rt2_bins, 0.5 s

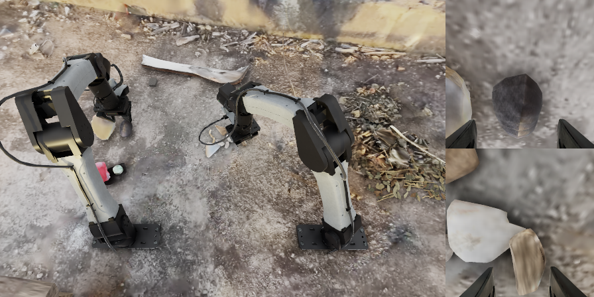R 327 -52 19, -1 -2 -100, 47 -88 1, 40. L 399 393 61, -4 1 -100, -1 -100 -1, 59. Camera -70 0 733, 46 2 -89, 1 -100 -2

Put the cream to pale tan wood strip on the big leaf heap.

0 128 128 127 128 128 128 152 128 128 142 129 129 128 101
